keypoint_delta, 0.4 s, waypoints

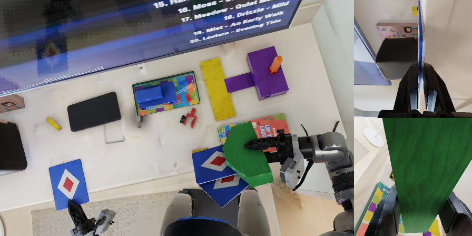R 83 744 58, -97 23 -5, -21 -77 60, 35. L -383 847 -67, -51 0 86, 0 100 0, 4. Camera 850, -11 98 18, 99 12 0

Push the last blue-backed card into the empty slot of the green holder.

R486482507491460507506518469 L505472500503499501503508502
